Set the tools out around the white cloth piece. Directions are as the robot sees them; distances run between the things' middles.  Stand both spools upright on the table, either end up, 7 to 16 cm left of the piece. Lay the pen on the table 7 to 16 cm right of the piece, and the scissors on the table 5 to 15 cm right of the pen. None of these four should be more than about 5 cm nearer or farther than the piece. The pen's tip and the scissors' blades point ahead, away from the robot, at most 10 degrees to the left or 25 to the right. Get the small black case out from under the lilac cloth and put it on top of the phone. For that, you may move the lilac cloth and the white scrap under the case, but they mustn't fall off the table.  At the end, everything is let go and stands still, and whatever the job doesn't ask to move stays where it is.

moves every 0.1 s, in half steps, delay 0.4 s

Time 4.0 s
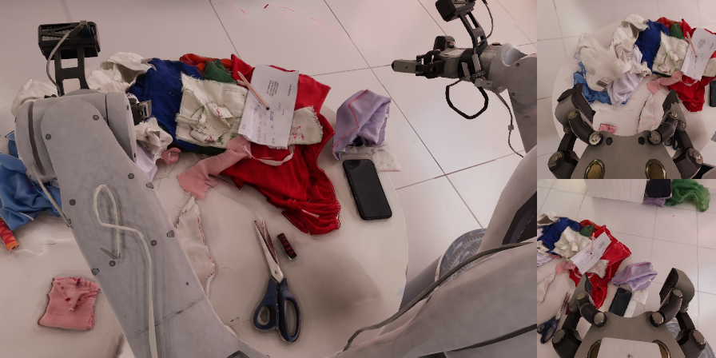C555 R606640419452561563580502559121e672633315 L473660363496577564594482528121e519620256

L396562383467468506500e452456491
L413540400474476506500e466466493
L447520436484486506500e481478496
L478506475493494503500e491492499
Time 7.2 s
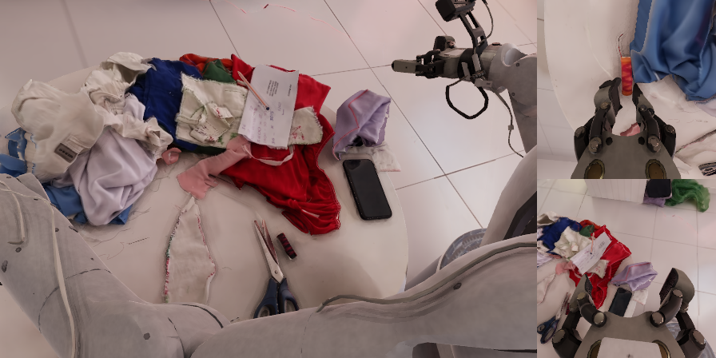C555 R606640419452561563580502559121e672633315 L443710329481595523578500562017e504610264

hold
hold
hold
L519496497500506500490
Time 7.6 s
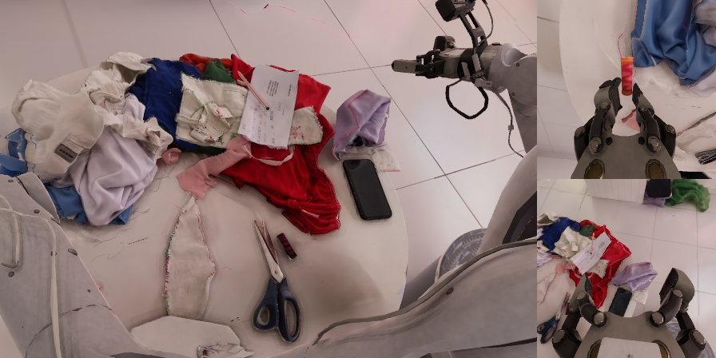C555 R606640419452561563580502559121e672633315 L445703326481595524578500562017e503610254

L538492495500514500490
L559492492500522500490
L570490491500526500490
L570492491498526499490
L570494488498526499490
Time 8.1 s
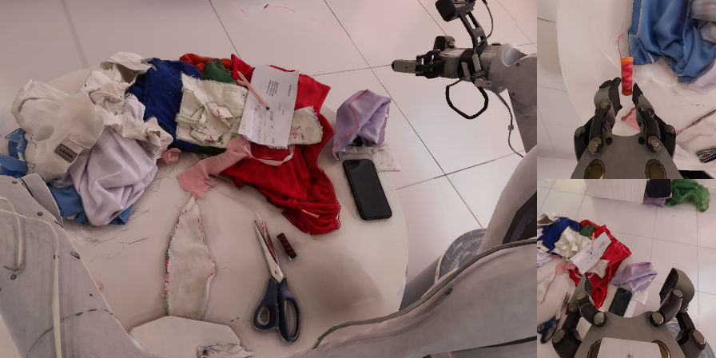C555 R606640419452561563580502559121e672633315 L449702326482595525581500559017e504609251

L572496487500526500490
L569500485500526500490
L570502481500526500490
L571504479500528500490
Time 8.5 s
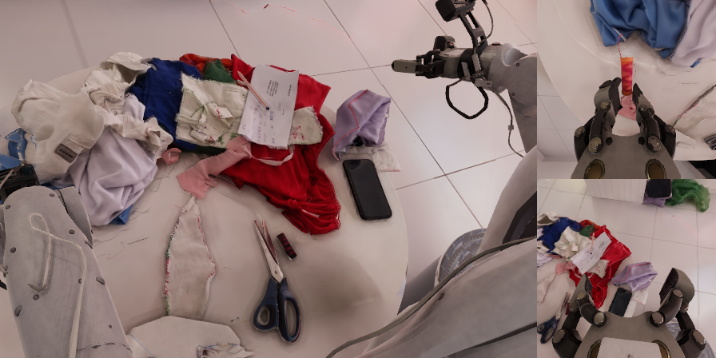C555 R606640419452561563580502559121e672633315 L462700325487595527590500544017e505608242

L567506478498526499490
L565510477497526500490
L566512475499528502490
L566514475500526500490
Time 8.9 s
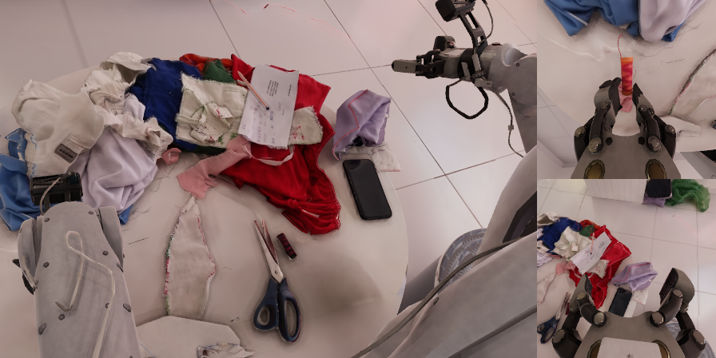C555 R606640419452561563580502559121e672633315 L476700322492595530596500526017e505605235

L558526477498526499490
L554538479498530499490
L533530484498520499490
L513528492500510500490
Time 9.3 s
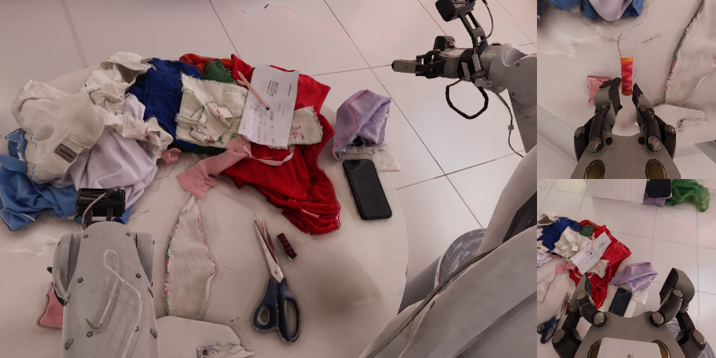C555 R606640419452561563580502559121e672633315 L488702317497595531600500509017e506603230

L503532500502508501490
L506528499
L503516500
L500506503500500500515
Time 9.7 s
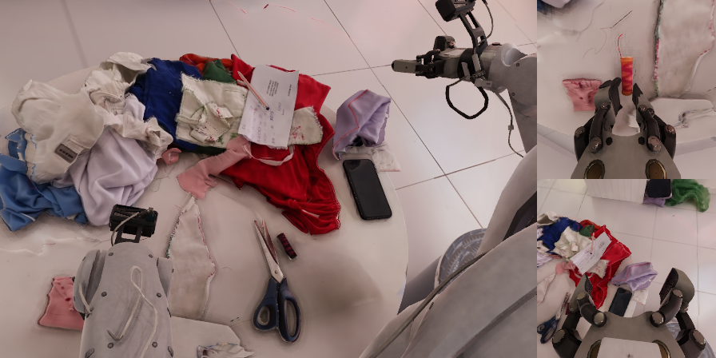C555 R606640419452561563580502559121e672633315 L495707315502595531600500494017e506603230

L502504501500500500515
L502502501500500500512
hold
hold
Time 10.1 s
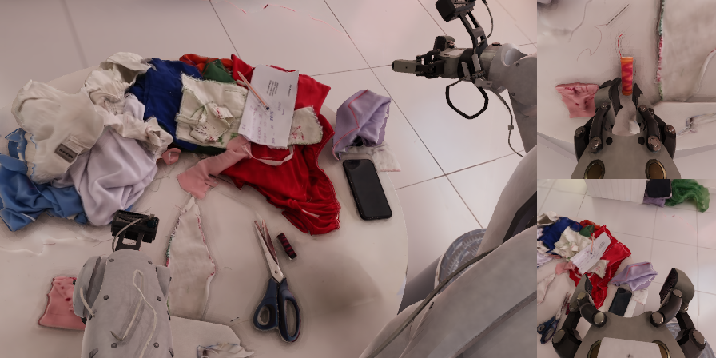C555 R606640419452561563580502559121e672633315 L496711314502595530600500492018e507604231

hold
hold
L500498503487500501500
L500494507477500501500
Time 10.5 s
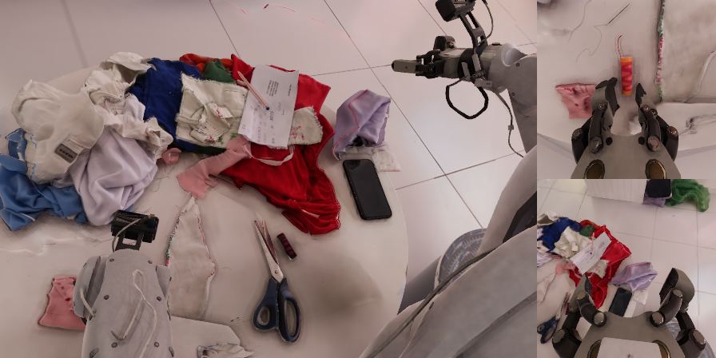C555 R606640419452561563580502559121e672633315 L496711315502595530600500492028e507605232

L501486523473500500500
L501488523467500501500
L502490528466500503500
L502490528469500503500
L501494523482502502500
L500496517484502501500
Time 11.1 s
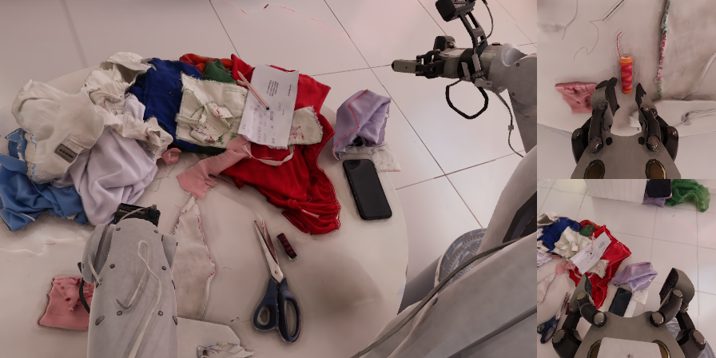C555 R606640419452561563580502559121e672633315 L496710315501600509600500492028e507608240

L500500510477500501500
L502498518477500501500
L501496520479500502500e495498570
L500498517477500501500e493492573
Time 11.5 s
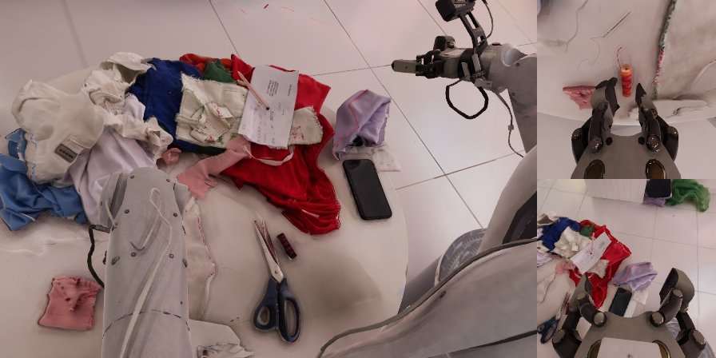C555 R606640419452561563580502559121e672633315 L496710318500600491600500492028e507613253

L496498512484502501500
L499498509
hold
hold
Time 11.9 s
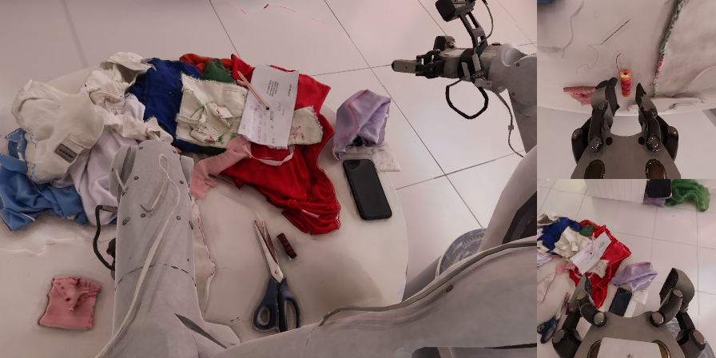C555 R606640419452561563580502559121e672633315 L496709320499597474600499492028e508614264

hold
L500506500
L502510501
L502508501
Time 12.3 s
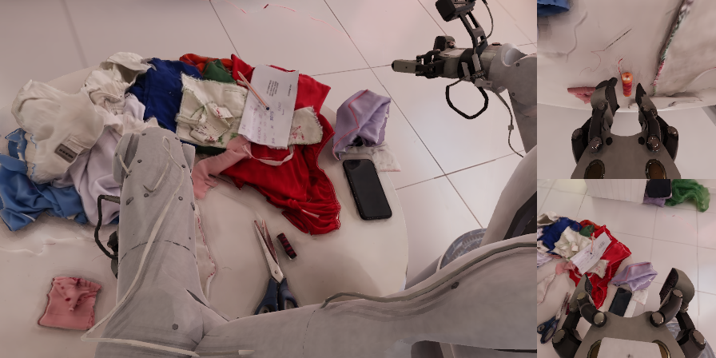C555 R606640419452561563580502559121e672633315 L496709321498596472600499492028e508613269

L500508503
L499512502e488488514
L499510502e485486511
L494506498
L497506500
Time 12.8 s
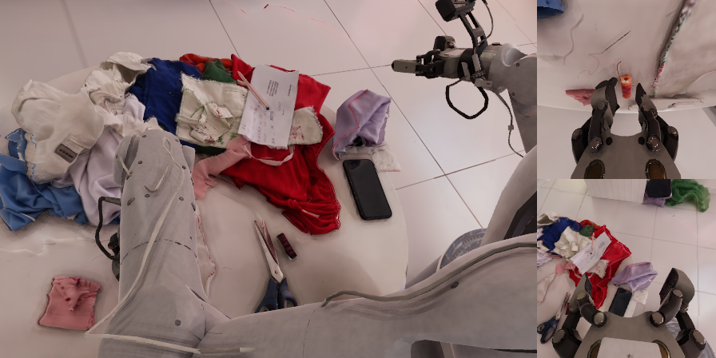C555 R606640419452561563580502559121e672633315 L496711321499596472600499492028e508613270

L500508500
L499508502
L499508502e490490510
L500508500e490488510
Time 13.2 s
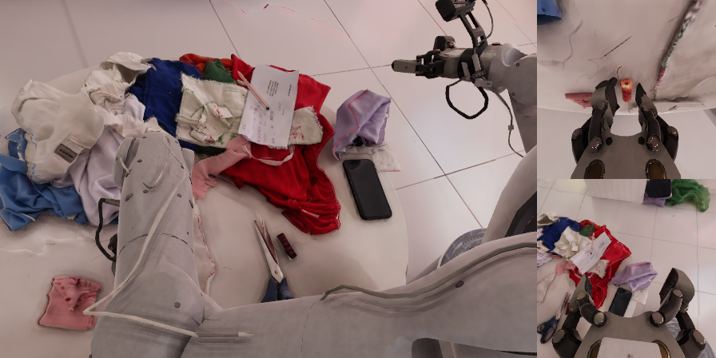C555 R606640419452561563580502559121e672633315 L496713321498596472600499492028e506612271

L500500500
L500500500
L500498500
hold
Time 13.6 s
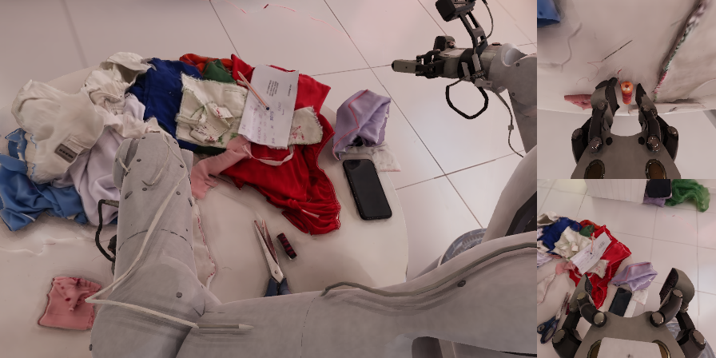C555 R606640419452561563580502559121e672633315 L496714322498596472600499492029e506611272

L501496498
L501496498
L501498498500500500478
L500498500500500500478
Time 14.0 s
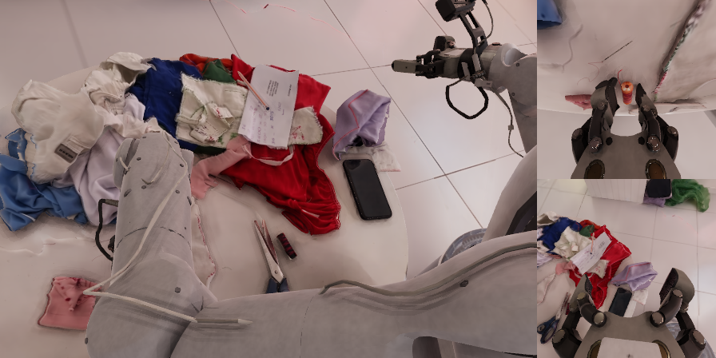C555 R606640419452561563580502559121e672633315 L496713322498596472600499492029e505610273

L500500500500500500485
L500500500500500500490
L500500500500500500490
L500500500500500500490
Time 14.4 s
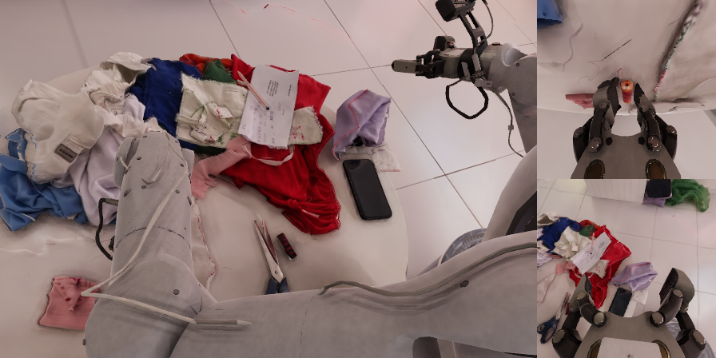C555 R606640419452561563580502559121e672633315 L496713322498596472600499491018e505610272

L500484500
L500468500
L499452502
L499444502e463466486
L499464502e472472495
L494486501
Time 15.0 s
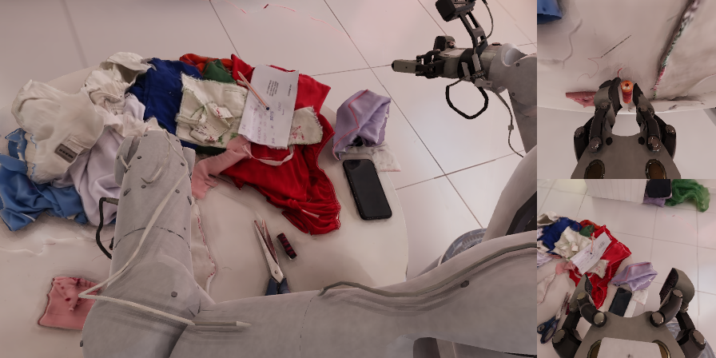C555 R606640419452561563580502559121e672633315 L496710322498596472600499491018e503609271

hold
hold
hold
L499498502506500499490
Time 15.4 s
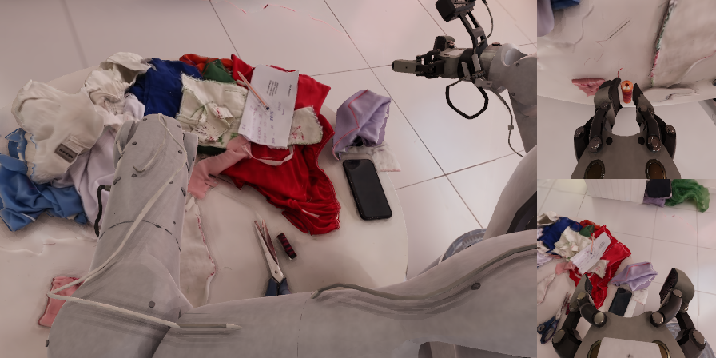C555 R606640419452561563580502559121e672633315 L496703322498596472600499492018e499605269

L497496505514500498490
L492492504526498498490
L491490506536498498490
L490488500536500498490e472462429
L491488499536500498490e475460434
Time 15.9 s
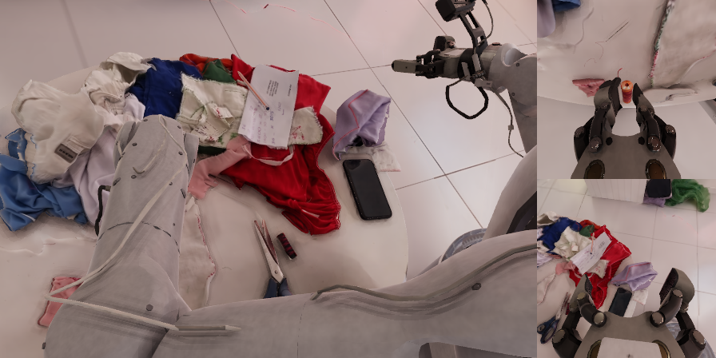C555 R606640419452561563580502559121e672633315 L496703322499597476600499491018e498604265

L490488500536500498490
L494490498537500496490
L492490501537500496490
L493492500534500497490
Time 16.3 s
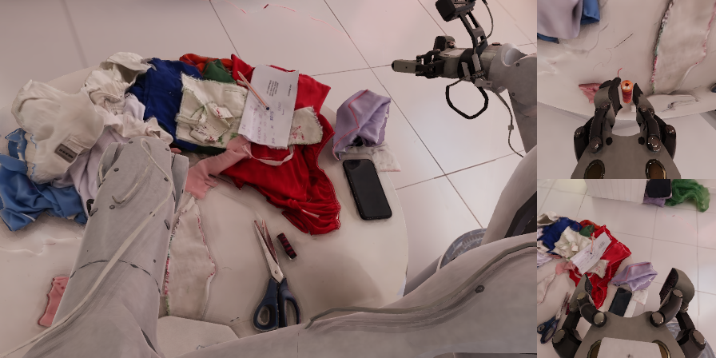C555 R606640419452561563580502559121e672633315 L494700325500600502600500492018e494598254

L493492500536500498490
L494494501536500498490
L494496498534500497490
L494498501536500498490
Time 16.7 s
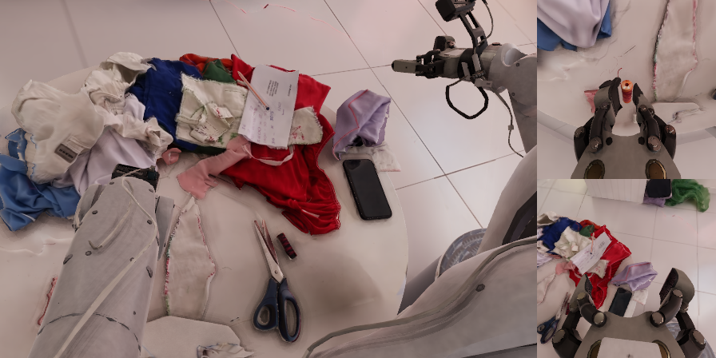C555 R606640419452561563580502559121e672633315 L492698326502596529600500492018e492592243

L493500500536500498490
L496502499536500498490
L494504501536500498490
L499508502534500497490
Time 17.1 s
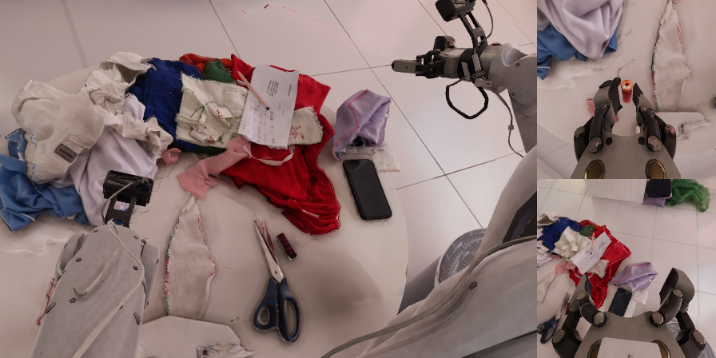C555 R606640419452561563580502559121e672633315 L491696328504584553600500492018e493589236

L499510502534500497490
L499510502536500498490
L499512502536500498490
L500514503535498495490
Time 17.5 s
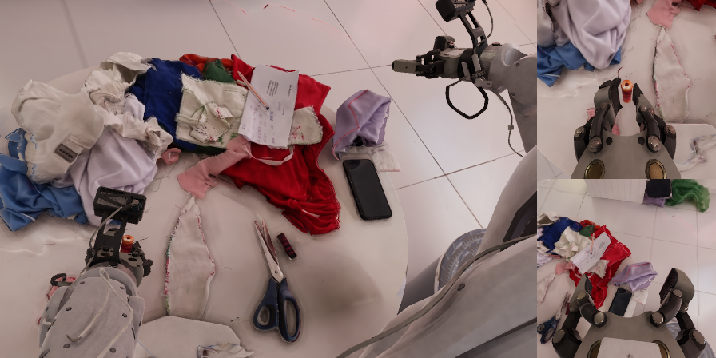C555 R606640419452561563580502559121e672633315 L490696330505567574600501492018e495592234

L500516503532498496490
L501516506531500497490
L499512504517500500490
L499512502507498500490
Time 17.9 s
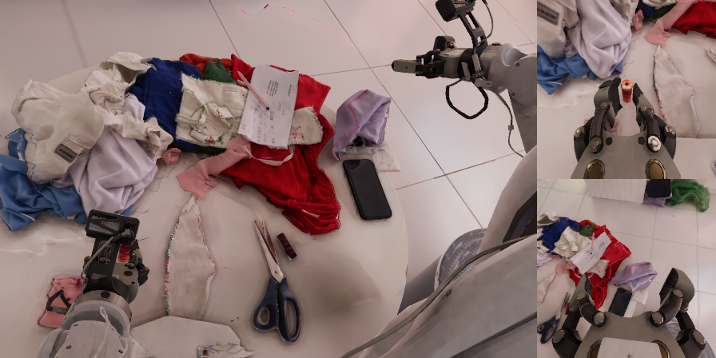C555 R606640419452561563580502559121e672633315 L490697331507545589600501492018e501601236

L499508502
L502512501504500501490
L500508503
L502508501
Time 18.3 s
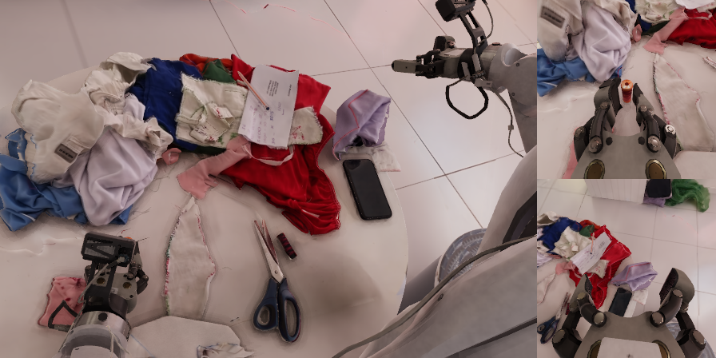C555 R606640419452561563580502559121e672633315 L490699332507533594600501493018e507609241

L502504501
hold
L502498501501502498521
L502498501501502498521
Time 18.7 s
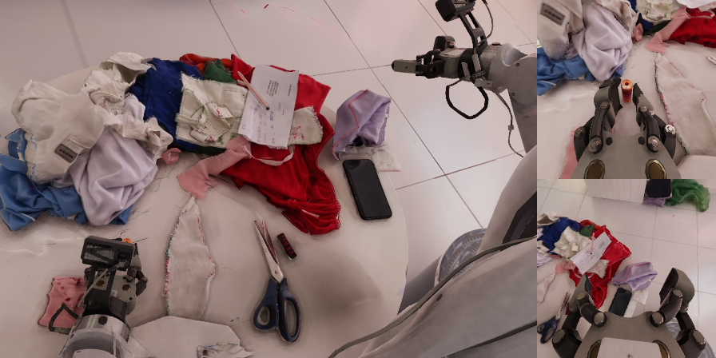C555 R606640419452561563580502559121e672633315 L490701332506531595600501493018e509612244

L500498500500500500517
L502500501500500500505
hold
hold
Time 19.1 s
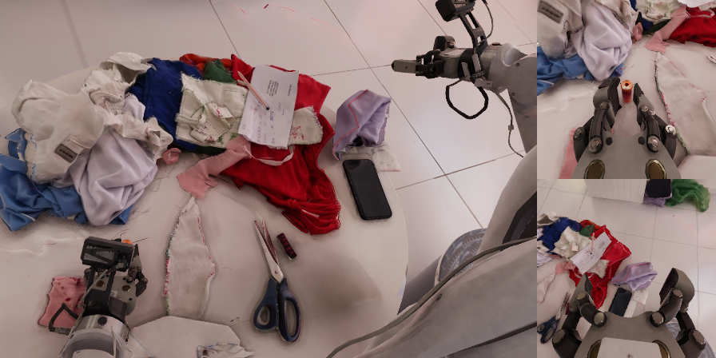C555 R606640419452561563580502559121e672633315 L490702332507530595600501493033e509612245

hold
hold
hold
hold
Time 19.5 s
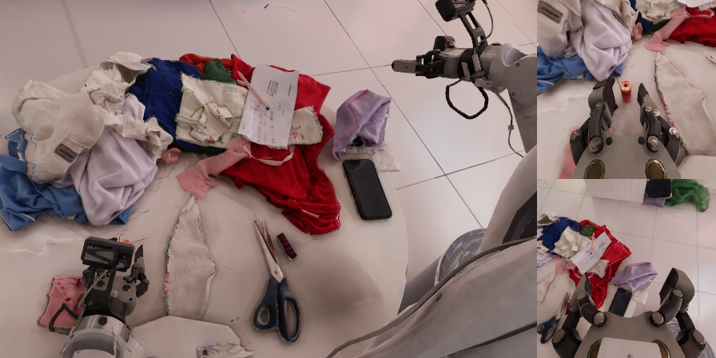C555 R606640419452561563580502559121e672633315 L490702332506530595600501493036e509612244

hold
L500490490
L498480479
L503464468496498499500
L511452464490496498500
L530444477480494493500
L546444490470492491500
L566450507468492490500
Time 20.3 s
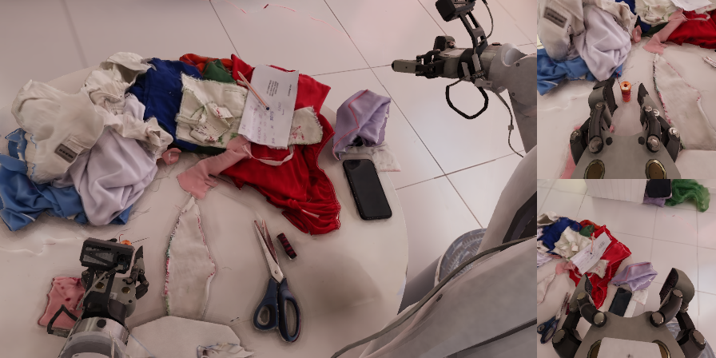C555 R606640419452561563580502559121e672633315 L490698329506532595600501494036e506606239

L571462513467492491500
L577478520468492490500
L576486524471492489500
L555492519481496492500
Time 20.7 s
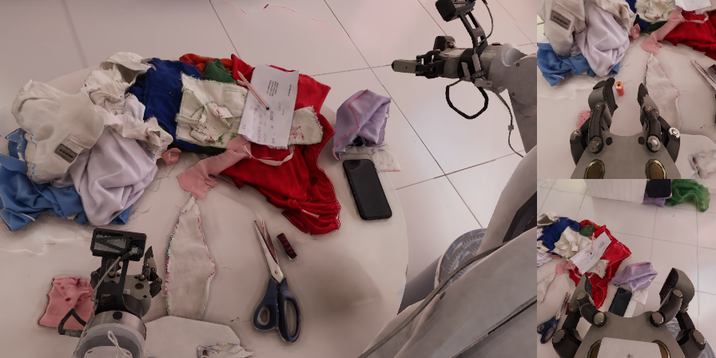C555 R606640419452561563580502559121e672633315 L497689327501549587600497501036e499593229

L554494521480494493500
L559504520472490495500
L560496525481496492500
L557498523481496492500
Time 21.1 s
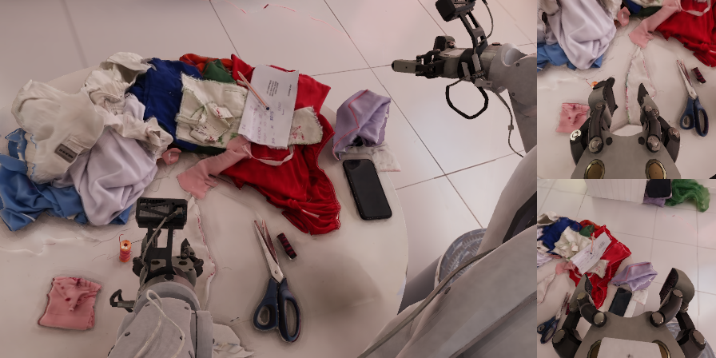C555 R606640419452561563580502559121e672633315 L509687330500565576599492507036e496588228

L559504520473490493500
L559496524483494493500
L558496526483496493500
L561506521473492493500
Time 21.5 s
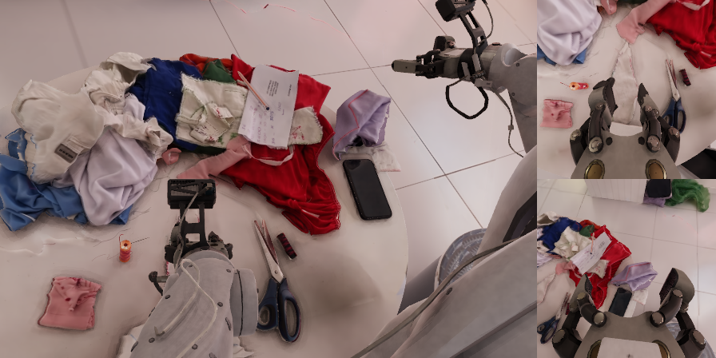C555 R606640419452561563580502559121e672633315 L519688333498579562598491515036e497593232

L556498525480494493500
L555496526480496493505
L561504521473492493505
L553500525482494495500e529542552
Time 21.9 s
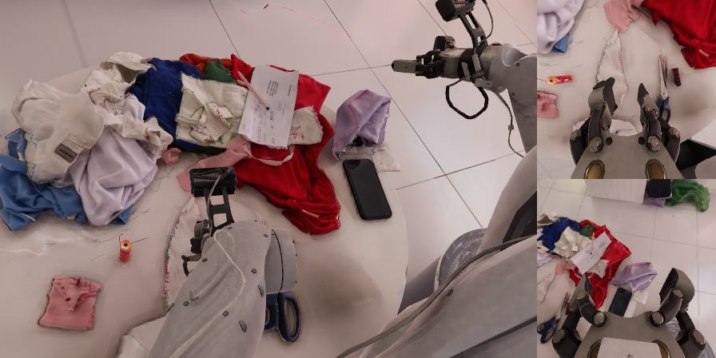C555 R606640419452561563580502559121e672633315 L531689336499589546597489523036e500601239

L553500525482496495500e533540557
L559506520473492493500
L553500522480494493500
L550500523479494495500
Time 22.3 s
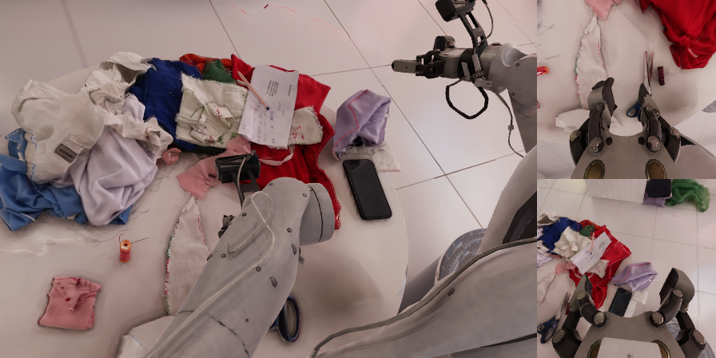C555 R606640419452561563580502559121e672633315 L542689341501595533595489528038e504610251

L558506521472492495500e543522581
L550502523482496495500e539518564
L548510519477492494500
L547520513470490494500
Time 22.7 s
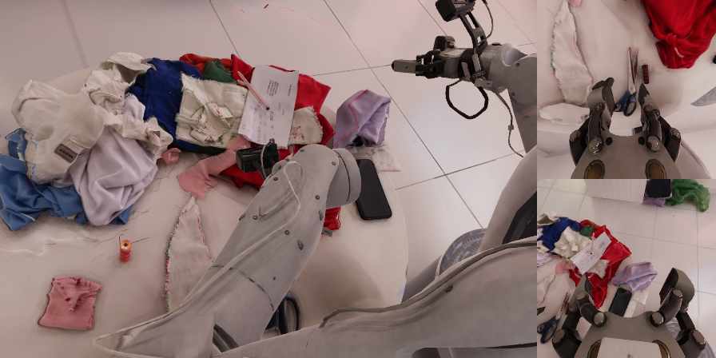C555 R606640419452561563580502559121e672633315 L551690343503598518593490534038e510615263

L537512516481496496500
L517522507483496496500
L510532500481494496500
L507534500481492496500
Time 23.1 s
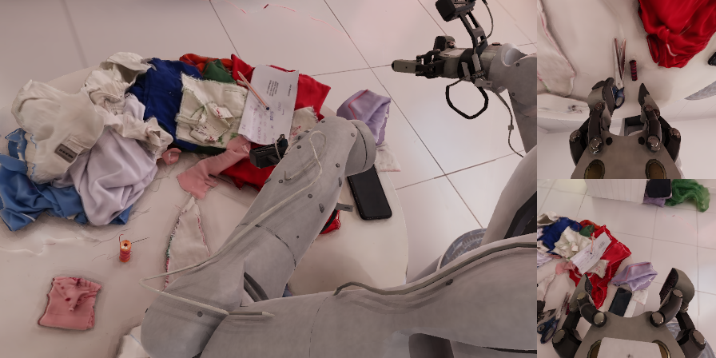C555 R606640419452561563580502559121e672633315 L563693347508600498591494542038e517618277

L506526502485494497500
L504518501491496499500e504492525
L503514500494498498500e500490522
L497514500493500500500
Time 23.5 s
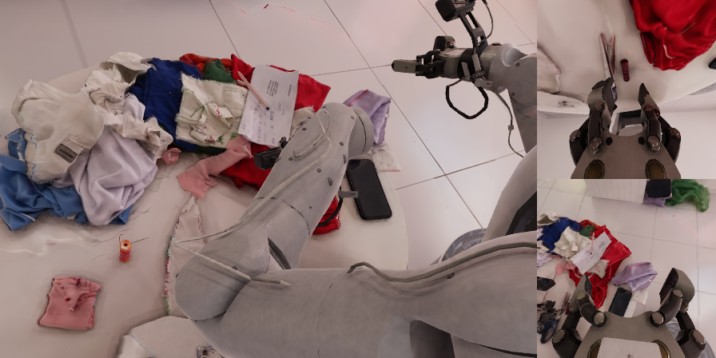C555 R606640419452561563580502559121e672633315 L565697347510599488589497545038e523618285

L498516499493498500500
L502514497494498498500
L502514497494498498500
L501512498494498498500
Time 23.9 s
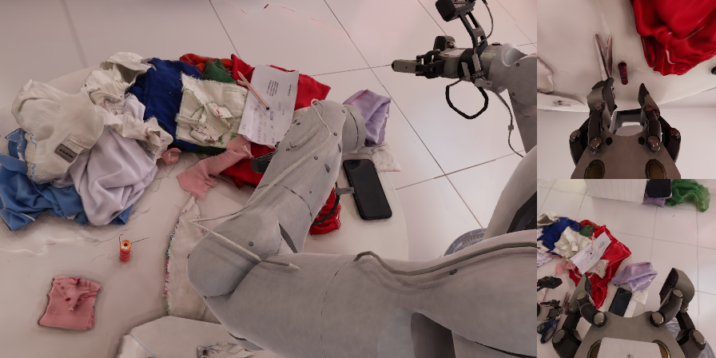C555 R606640419452561563580502559121e672633315 L565701348512597481588499547038e525617290

L502504501e496492512
Le491492509
L496500499
L497502498
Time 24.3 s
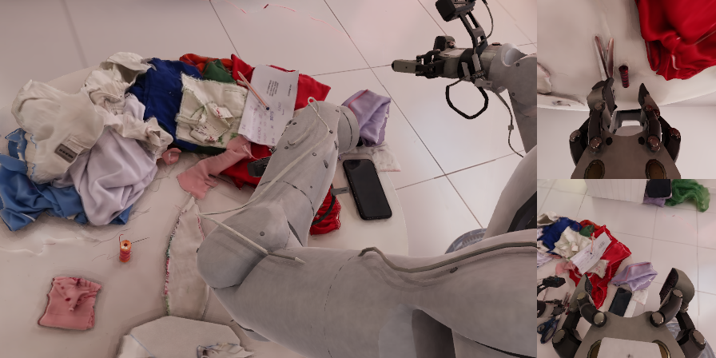C555 R606640419452561563580502559121e672633315 L566704347513596477588500548038e527617292

hold
hold
hold
hold
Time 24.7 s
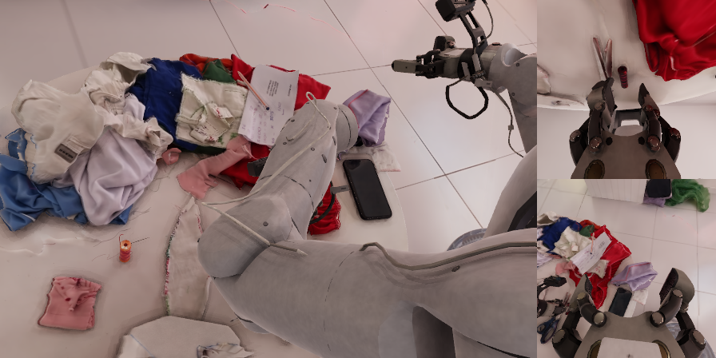C555 R606640419452561563580502559121e672633315 L566704348513596477588500548038e527616294

hold
hold
L498510499
L498522496
L501530496500500500495
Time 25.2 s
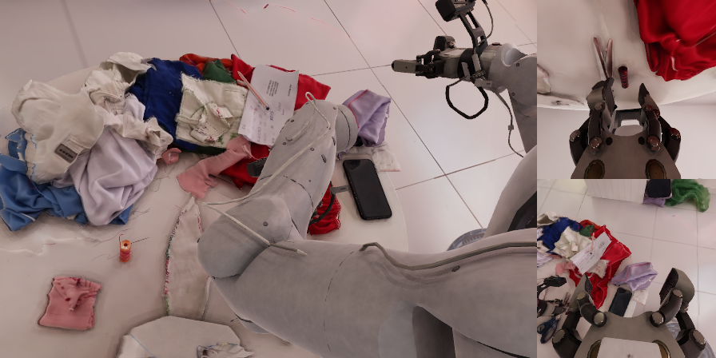C555 R606640419452561563580502559121e672633315 L566704348513596476588500548038e527616294

L504534498498500499495
L507528500500500497495
L510520502
L509512504
L509506504
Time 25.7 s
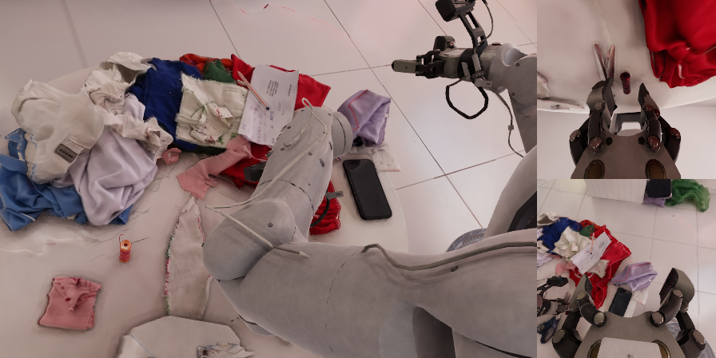C555 R606640419452561563580502559121e672633315 L565710347512596476588500548037e529617294

L506502502500500500472
L504500501500500500472
L503500502500500500482
L502500501500500500491
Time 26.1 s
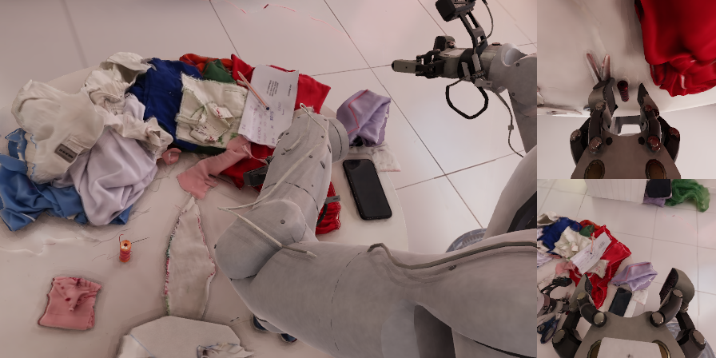C555 R606640419452561563580502559121e672633315 L566713348513596476588500548036e532618295

L502500501500500500491
L502500501500500500491
L502480501
L502460501
